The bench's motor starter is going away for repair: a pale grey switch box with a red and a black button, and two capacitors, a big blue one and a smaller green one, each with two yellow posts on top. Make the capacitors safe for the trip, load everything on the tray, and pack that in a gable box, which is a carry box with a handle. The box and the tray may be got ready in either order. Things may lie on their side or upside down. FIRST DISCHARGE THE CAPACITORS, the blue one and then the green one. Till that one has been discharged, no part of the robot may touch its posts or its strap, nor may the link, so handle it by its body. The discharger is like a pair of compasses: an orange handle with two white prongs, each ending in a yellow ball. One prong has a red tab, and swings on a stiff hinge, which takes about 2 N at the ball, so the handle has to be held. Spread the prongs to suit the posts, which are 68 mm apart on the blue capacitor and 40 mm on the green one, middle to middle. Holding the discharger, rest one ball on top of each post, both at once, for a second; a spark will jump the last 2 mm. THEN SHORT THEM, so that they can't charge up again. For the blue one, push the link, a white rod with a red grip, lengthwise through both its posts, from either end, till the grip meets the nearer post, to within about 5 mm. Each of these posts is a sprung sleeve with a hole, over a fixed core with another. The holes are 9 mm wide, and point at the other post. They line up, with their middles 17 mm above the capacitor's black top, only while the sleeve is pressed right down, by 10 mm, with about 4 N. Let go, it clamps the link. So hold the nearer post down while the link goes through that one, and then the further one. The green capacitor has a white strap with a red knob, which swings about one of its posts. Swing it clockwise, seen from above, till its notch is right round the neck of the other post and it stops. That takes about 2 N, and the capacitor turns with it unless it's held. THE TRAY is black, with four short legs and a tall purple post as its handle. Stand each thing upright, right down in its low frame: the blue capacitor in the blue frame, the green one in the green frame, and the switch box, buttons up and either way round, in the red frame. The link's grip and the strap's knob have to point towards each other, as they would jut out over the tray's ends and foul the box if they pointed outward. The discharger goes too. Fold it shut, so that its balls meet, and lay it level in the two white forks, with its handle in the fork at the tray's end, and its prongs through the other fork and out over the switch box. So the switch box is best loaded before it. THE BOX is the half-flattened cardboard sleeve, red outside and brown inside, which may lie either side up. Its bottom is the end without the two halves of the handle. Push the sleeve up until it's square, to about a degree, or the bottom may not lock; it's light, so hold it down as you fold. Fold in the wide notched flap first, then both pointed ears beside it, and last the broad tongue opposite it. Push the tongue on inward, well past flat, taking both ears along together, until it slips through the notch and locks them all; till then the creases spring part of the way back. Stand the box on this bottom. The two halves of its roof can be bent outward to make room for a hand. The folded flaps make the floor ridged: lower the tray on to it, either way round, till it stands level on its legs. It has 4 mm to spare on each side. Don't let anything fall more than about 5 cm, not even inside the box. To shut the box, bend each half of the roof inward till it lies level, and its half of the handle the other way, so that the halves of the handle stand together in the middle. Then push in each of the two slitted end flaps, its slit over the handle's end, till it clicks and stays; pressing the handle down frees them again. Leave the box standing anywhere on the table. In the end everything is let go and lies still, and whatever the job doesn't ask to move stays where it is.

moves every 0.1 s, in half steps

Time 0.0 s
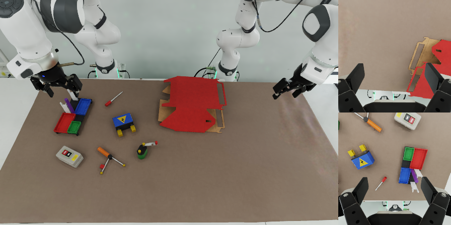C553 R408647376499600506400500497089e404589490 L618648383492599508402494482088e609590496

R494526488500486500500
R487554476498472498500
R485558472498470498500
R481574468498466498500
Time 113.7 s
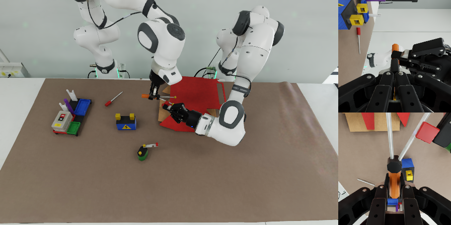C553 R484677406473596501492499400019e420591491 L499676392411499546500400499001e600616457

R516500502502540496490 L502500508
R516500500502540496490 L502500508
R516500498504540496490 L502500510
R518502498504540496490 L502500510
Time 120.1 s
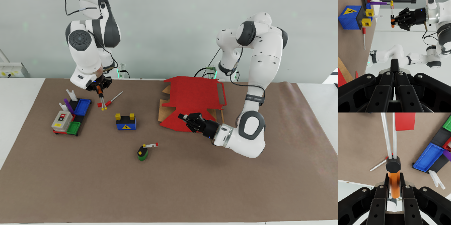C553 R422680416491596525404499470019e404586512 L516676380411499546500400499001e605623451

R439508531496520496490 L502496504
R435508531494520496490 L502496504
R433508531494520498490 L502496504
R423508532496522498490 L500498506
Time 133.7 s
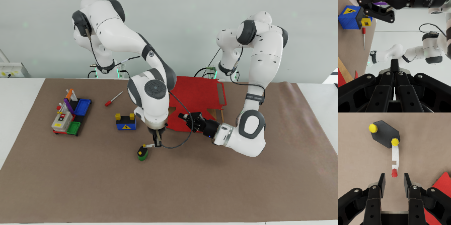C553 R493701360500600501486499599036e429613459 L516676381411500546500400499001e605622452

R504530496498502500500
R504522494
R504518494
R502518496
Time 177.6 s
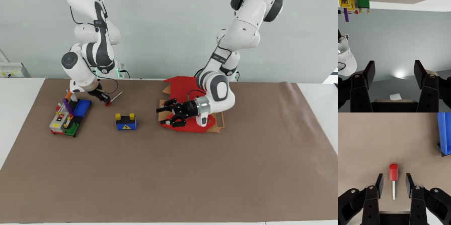C553 R420714428515597521417501555042e406586515 L493675376405502469531501405061e597599477

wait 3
R504514506
R506526508
R508534510
R508538510
R508534508
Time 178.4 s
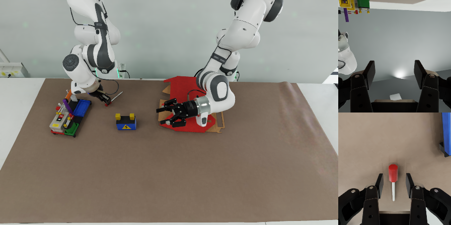C553 R421716429515596523417500555042e406586513 L493675376405502469531501405061e597599477

R506532506
R506530506
R506530506
R506532506
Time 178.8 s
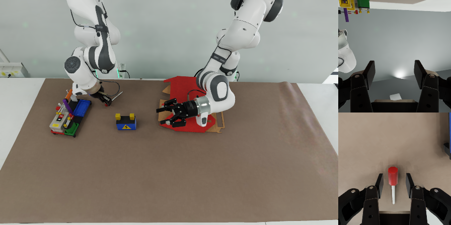C553 R421719430515596523417499555042e406586512 L493675376405502469531501405061e597599477

R506528504
R506522504
R504518502
R504514502
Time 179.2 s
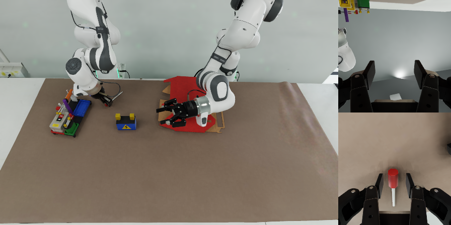C553 R422720430515596523417499555042e406586511 L493675376405502469531501405061e597599477

R504512502
R504512502
R504512502
R504512502
R502512502
R500508502
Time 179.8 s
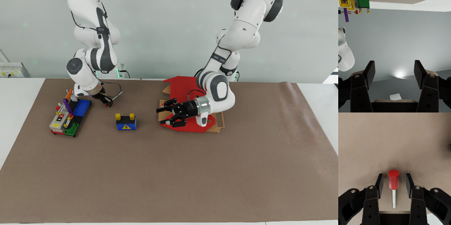C553 R422722430515596522417500556042e406586511 L493675376405502469531501405061e597599477

R500504500
hold
hold
hold
R500500500498500500460
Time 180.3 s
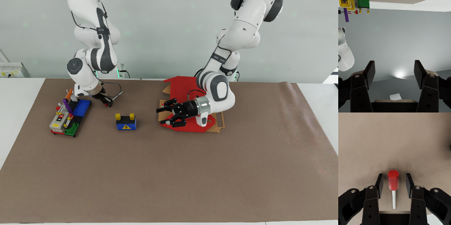C553 R422722430515596522417500556042e406586511 L493675376405502469531501405061e597599477

R500500500498500500460
R500500500500500500460
R500500502500500500474
R498500504500500500483
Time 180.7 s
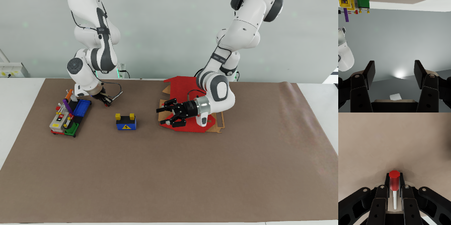C553 R422722430515597521417501556017e406586511 L493675376405502469531501405061e597599477

R498500504500500500483
R498500504500500500483
R498500504
R498500504
R498500504
R498500504
R496472500500502500490
R496446498500504500490
R488428480502518500490
R481416460502530498490
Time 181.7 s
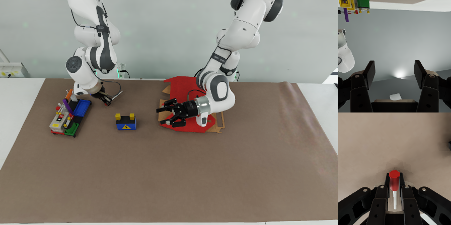C553 R422718429516597521419500559017e406586512 L493675376405502469531501405061e596599477

R473418441502540498490 L472506509502504488490
R467428433502546496490 L444512519503510476490
R473446445502538498490 L436512523503512474491
R473452445504538498490 L423512528505516468490
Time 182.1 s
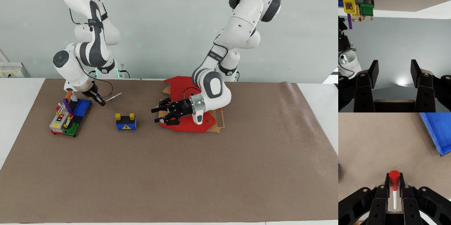C553 R418710420520597516433502574017e406586514 L486677379405511472529500404051e594599478

R475454443506540496490 L421516528505518464490
R479460448506534496490 L436516521503516470491
R477458442506536496490 L432518519503516468490
R475458435506540496490 L426526520503516466490
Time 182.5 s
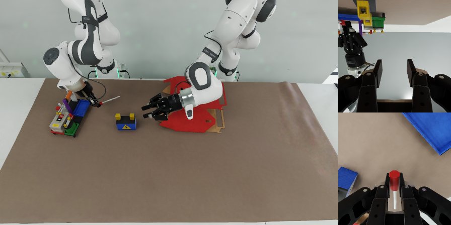C553 R416705413524596511448503586017e405586513 L475677383406528479521499402036e590599479

R477464444508536496490 L436526515503514470491
R475462439508536496490 L428526516503514468491
R473460435508540494490 L424528518505516466491
R475464443506534496490 L434526513505514470492
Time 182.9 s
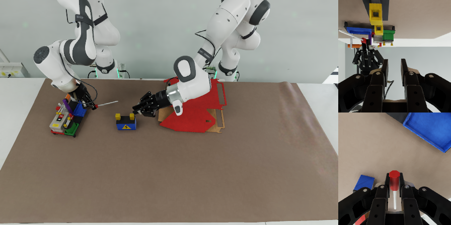C553 R413700406527596507466503594017e404586510 L464680388411543487514498401022e585601478

R475464443506534496490 L430526511503514470490
R475466443506534496490 L426530512503516466490
R479470452506530496490 L438528509503514470491
R479484454506526496490 L430528511503514468491
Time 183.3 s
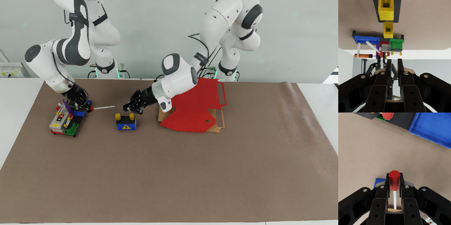C553 R411696399529596502482503598017e404586507 L453682391418557494507499400012e578605476

R481496460506524494490 L432530511503514468491
R483500466506520496490 L444530509503512472492
R485516466506516496490 L456534505502510478500
R487526466504514498490 L472540501502510482500
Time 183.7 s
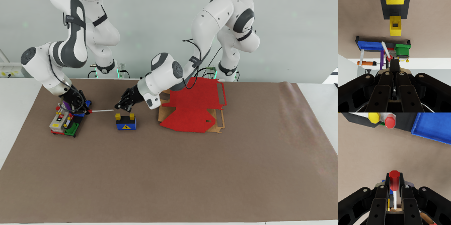C553 R409698396531595502491501600017e403586504 L444684394425566498502500400003e571609475

R491532466502514498490 L484544498502510484500
R491522472502510498490 L494536494500508486490
R494516478502506498490 L500536494500506490497
R496510482 L504534494500504490497
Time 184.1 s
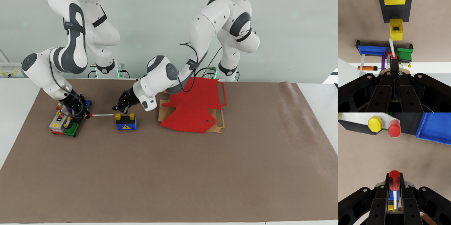C553 R409702394532595501495500600017e402587500 L441687394427568500500500400000e568612474

R498506484 L508536496500504492500
R500506484 L508536496500504492500
R502508484 L508536496500504492500
R504508486 L508536496498504494500
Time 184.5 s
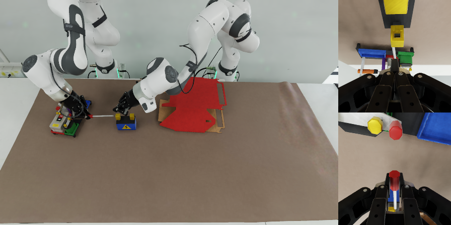C553 R409704394532595501495500600017e402587499 L441690394428569501500501400000e568613473

R504508486 L508532494498504494500
R504506488 L506526494498504494500
R502502488 L506520494496504494500
R500500490 L506516494496504494500
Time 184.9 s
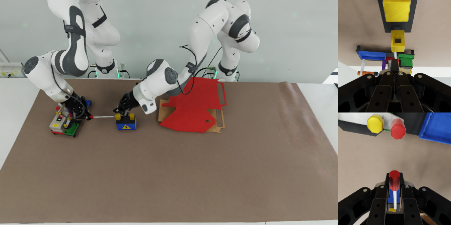C553 R410705393532595501495500600017e402587498 L441692395428569501500502400000e568614473

R500498490 L506514494496504496500
R500498490 L506514494496504494500
R500498490 L508514494496504494500
R500498490 L508516494496504494500
R500498490 L508516494496504494500
R500498490 L508516494496504494500
R500498492 L508516494496504494500
R498500492 L508516494496504494500
R498500494 L506514494
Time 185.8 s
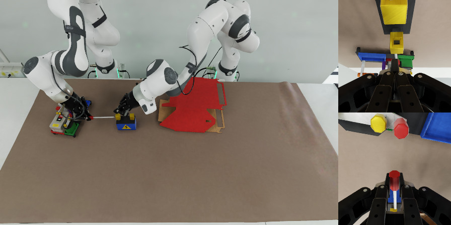C553 R410705393532595501496500600017e402587498 L442693394429570501499500400000e567614473

R498500496 L504510496
R498498496 L502504498
R498498496
R498498496
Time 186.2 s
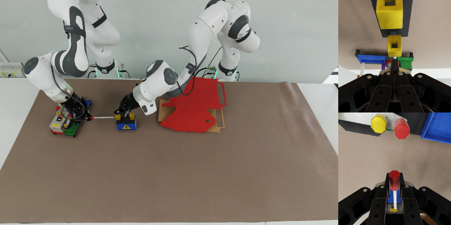C553 R410705393532595501496500600017e402587497 L442694393430571500499500400000e567615473

R498498496
R498498496
R498498496
hold
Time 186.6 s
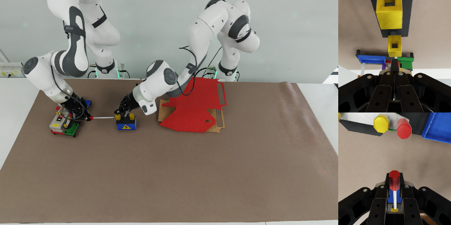C553 R410704392532595501496500600017e402587497 L442694394430571501498500400000e567615473

hold
hold
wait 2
R500500504
R504500502502502502490 L498508500
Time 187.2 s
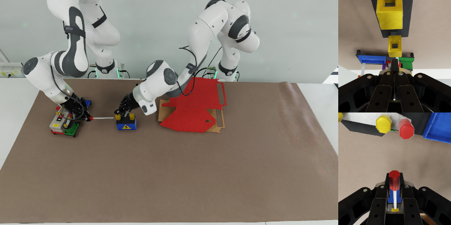C553 R410705392532595501496500600017e402588497 L442694394430571501498500400000e567615472

R506500502502502504490 L498516498
R506500502 L498524498
R504500502 L498526498
L498524496
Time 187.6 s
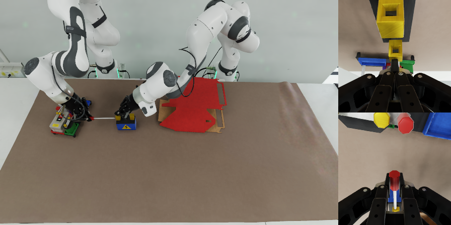C553 R411704392532595501497500600017e402588497 L442697394430572502498501400000e567616472

L500518496
L500522498
L500526498
R496500502 L502530498
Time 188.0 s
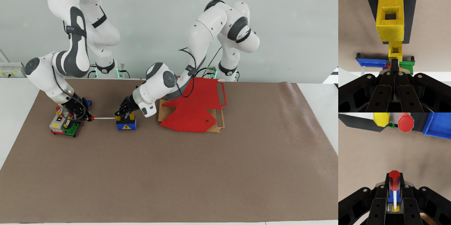C553 R411705392532595501497499600017e402588497 L442698394430572502498501400000e566616472

L502532498
L502528498
L502522498
L502522498
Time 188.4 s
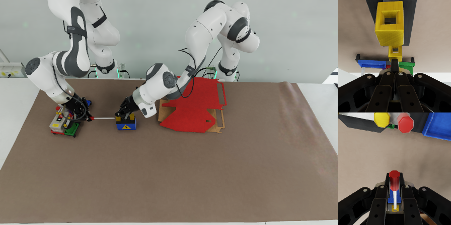C553 R411705392531595502497499600017e402588497 L442698394430572502498501400000e566616471

L502522498
L502522498
L504522498
L504522500
L504522500
L504522500
L504522500
L504522500
L504522500
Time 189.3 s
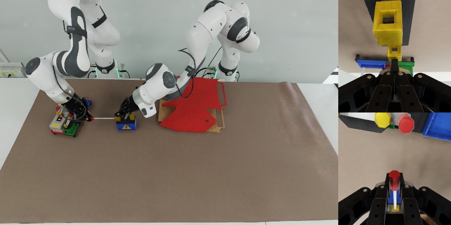C553 R411705392531595502497499600017e402588497 L442698393430572501498500400000e566616471

L504522500
L504522500
L504522500
R502498502 L504524500
R504496502 L504526500
R510496502 L504526502
R516496504 L504526502
R520498504 L506526502
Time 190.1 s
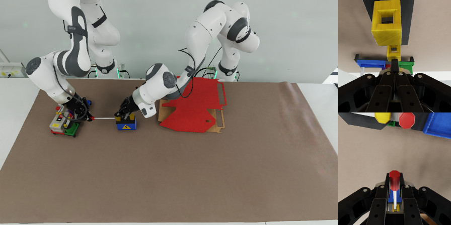C553 R412704392531595502497499600017e402587497 L442698393430571501498500400000e566616471

R524498505 L506526502
R524500505 L506526502
R524500505 L506526502
R532500505 L506526502
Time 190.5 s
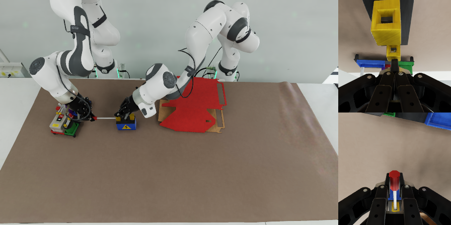C553 R415704392530595502496499600017e403587497 L442698393430571501498499400000e566617471

R542500505 L506526502
R550500507 L506526502
R554500507 L506526502
R554500507 L506526502
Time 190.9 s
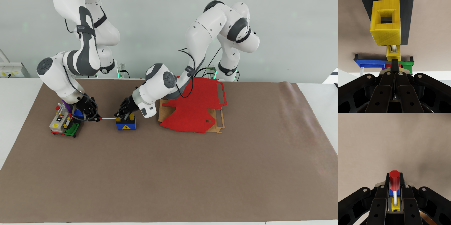C553 R422704392530595502496499600017e404587497 L442698393430571501498499400000e566617471

R552500507 L506526502
R536500507 L506526502
R522500506 L506526502
R510500504 L504502502
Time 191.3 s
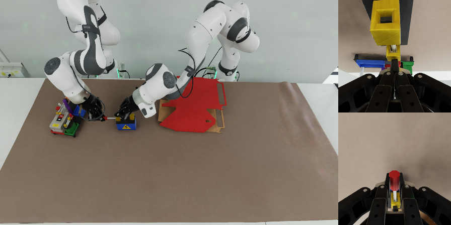C553 R427704392529596502496499600017e405587498 L442698393430571501498499400000e566617471

R504500504 L504476502
R504500504 L504466502
R504500504 L506454504
R504504504 L516452504
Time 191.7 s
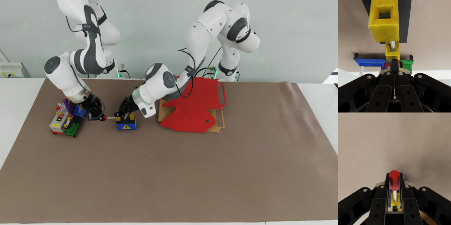C553 R427703392529596501496500600017e405587498 L442697393429571500498499400000e566616471

R506506506 L526454507
R506506504 L552460509
R504506504 L570464513
R504506504 L572470518
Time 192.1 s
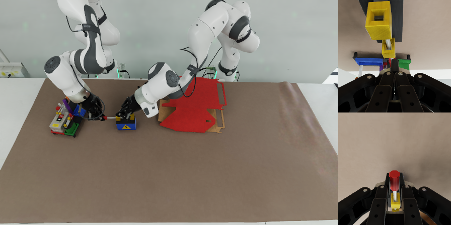C553 R427703392529596501496500600017e405587499 L446695391430571500499499400000e568615472

R504506504 L572470524
R504506504 L563470527
R504506504 L557472529
R504504504 L549472529
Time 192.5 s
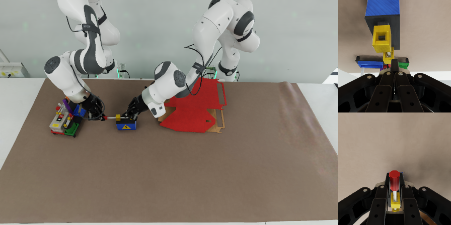C553 R427704392530595501497500600017e405587499 L453695391431572500499499400000e572611473

R502504502 L543472529
L535472529
L529472527
L527474527
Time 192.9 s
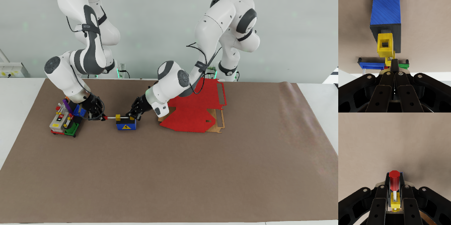C553 R427704393530595501498500600017e405587499 L456695391431572500499499400000e574609474

L523480524
L519486524
L518486522
L516484522
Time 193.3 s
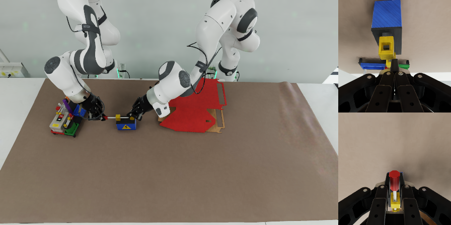C553 R428704393530595501498500600017e405587499 L457696391430572500499499400000e574609474

L516484522
L516484522
L516484522
L516484520
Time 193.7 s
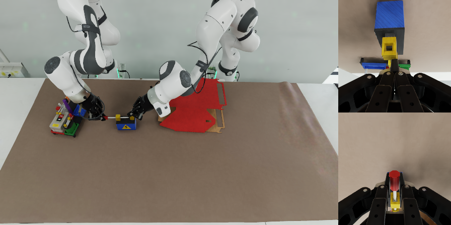C553 R428704393531595501497500600017e405587499 L458696393430571501499500400000e575608475

L512486514
L506486508
L502490502
L498492500
